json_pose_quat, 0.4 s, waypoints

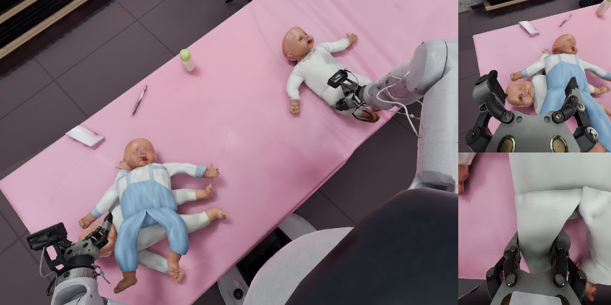R 316 -584 24, 39 4 -92, 7 -100 -1, 56. L 462 346 231, 80 -21 -57, -25 -97 1, 121. Camera 239 29 924, 20 -15 -97, -62 -79 0
{"right": {"position": [0.316, -0.584, 0.024], "rotation": [0.013, -0.979, -0.033, -0.200], "gripper": 0.056}, "left": {"position": [0.462, 0.346, 0.231], "rotation": [0.064, 0.878, -0.110, 0.461], "gripper": 0.121}}

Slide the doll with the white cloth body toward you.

{"right": {"position": [0.323, -0.598, 0.023], "rotation": [0.010, -0.978, -0.047, -0.204], "gripper": 0.018}}
